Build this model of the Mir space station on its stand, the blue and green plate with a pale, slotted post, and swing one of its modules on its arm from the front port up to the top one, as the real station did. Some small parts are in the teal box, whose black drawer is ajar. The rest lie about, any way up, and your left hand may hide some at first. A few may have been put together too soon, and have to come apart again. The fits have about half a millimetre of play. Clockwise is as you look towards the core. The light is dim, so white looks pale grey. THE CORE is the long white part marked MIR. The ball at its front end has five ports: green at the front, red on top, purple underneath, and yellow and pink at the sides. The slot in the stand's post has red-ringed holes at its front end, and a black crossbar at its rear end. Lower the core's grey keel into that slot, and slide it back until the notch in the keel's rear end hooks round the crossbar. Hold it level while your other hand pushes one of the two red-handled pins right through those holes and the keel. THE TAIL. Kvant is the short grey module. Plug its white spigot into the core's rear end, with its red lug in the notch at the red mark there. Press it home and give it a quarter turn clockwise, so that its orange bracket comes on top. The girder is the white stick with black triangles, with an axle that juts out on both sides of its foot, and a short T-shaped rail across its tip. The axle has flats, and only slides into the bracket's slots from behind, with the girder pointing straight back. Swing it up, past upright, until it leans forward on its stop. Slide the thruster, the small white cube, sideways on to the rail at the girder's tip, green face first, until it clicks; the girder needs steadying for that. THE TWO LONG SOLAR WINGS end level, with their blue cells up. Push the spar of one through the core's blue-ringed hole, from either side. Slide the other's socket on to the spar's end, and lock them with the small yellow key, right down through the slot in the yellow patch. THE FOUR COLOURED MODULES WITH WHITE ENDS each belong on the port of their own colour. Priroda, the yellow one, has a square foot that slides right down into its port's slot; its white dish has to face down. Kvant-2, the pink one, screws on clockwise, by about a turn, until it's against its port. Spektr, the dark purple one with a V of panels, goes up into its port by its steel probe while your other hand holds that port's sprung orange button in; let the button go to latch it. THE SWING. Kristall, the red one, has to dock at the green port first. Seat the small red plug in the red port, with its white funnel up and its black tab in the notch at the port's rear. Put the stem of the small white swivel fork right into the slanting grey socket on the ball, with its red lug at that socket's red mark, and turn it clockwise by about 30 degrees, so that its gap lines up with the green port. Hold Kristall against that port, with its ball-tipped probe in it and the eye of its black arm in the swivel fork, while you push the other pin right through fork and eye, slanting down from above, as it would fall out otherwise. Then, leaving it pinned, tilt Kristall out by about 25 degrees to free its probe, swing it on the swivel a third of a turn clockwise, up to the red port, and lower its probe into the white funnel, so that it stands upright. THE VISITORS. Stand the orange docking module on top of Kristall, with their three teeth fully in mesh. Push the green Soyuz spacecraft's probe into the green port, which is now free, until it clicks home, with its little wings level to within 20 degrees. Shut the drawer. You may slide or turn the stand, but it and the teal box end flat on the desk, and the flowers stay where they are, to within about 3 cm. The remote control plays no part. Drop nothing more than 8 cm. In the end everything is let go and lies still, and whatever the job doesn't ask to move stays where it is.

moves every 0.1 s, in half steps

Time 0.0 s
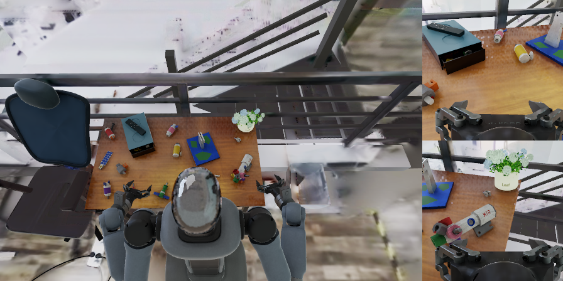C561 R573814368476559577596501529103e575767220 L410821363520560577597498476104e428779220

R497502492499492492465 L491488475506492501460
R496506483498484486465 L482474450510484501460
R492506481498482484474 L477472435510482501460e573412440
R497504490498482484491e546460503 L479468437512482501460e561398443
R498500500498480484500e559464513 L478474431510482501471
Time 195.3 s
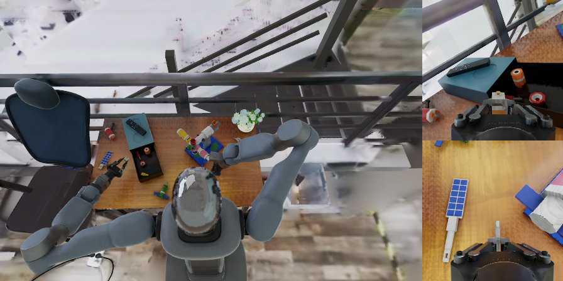C561 R499831378466594502505499600008e584693362 L380824398532540586581535453022e355732266

L494514469498476470490
L493512471499476472490
L497510473501476472490
L495510473501476470490
L495510473501476470490
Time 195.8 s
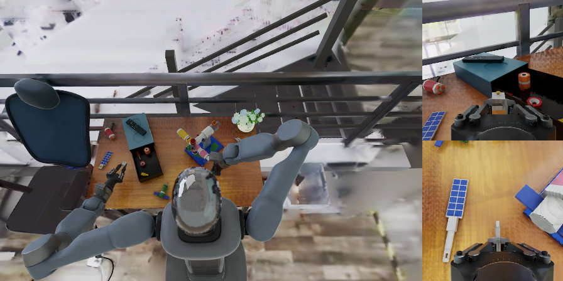C561 R499831378466594502505499600008e584693362 L377825392522532592596511473022e357734261

L495520475503476472490
L497528475503478474490
L500524484500488486490e515534472
L501520494e518542466
L500520500
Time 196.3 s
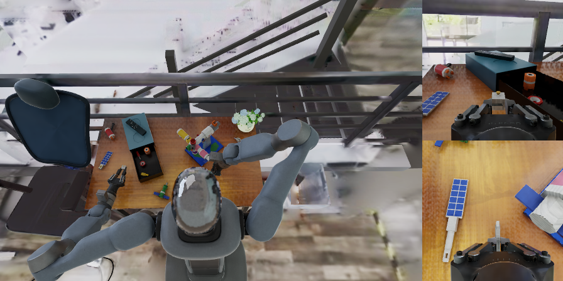C561 R499831378466594502505499600008e584693362 L376830388514528595599498486022e359739257

L500524498
L500520498e516534480
L502516498e522540470
L498514498
L500514498
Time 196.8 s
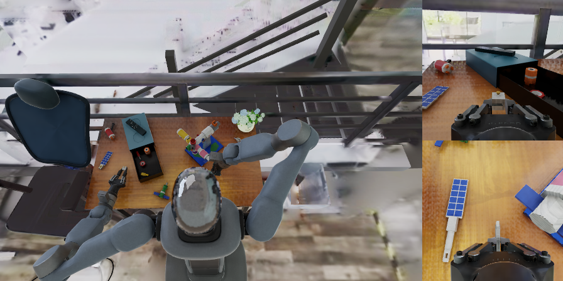C561 R499831378466594502505499600008e584693362 L376834389514528595599498486022e362747253

L502516496
L502516496e518530480
L502510496e521530476
hold
hold
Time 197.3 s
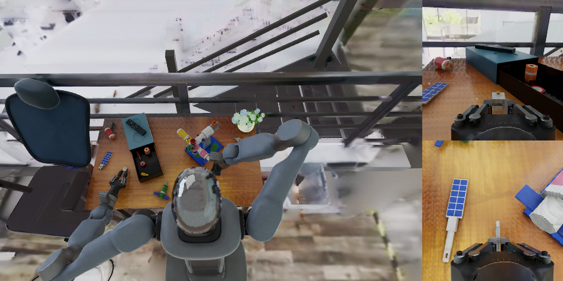C561 R499831378466594502505499600008e584693362 L376836388514528595599498486022e364751251

hold
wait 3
L500506500
L500510500
L500510498
L500510498e514520487
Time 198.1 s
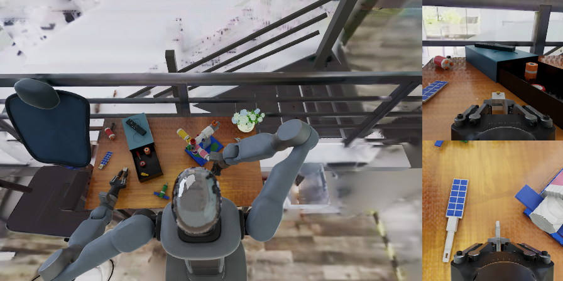C561 R499831378466594502505499600008e584693362 L376837388514528595599498486022e365752251

L502510498e516524486
L498506500
hold
hold
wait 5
L500500500500498500514
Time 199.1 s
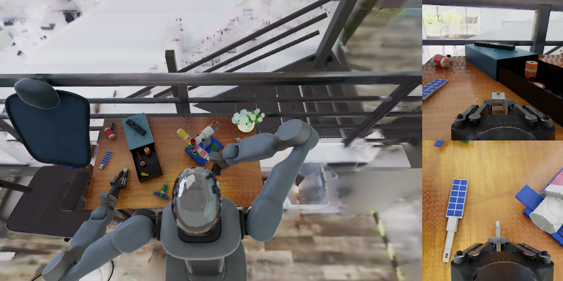C561 R499831378466594502505499600008e584693362 L376838388514528595599498486022e367755249

L500500500500498500512
L500500500500500498510
hold
hold
hold
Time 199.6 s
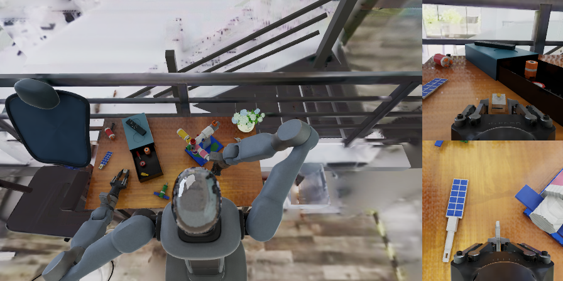C561 R499831378466594502505499600008e584693362 L376839388514528595599497486032e367754249

hold
L497492475
L492484451
L493468453494502499511
L496452467488504499511e502438466
L505416489482510498508e497416471
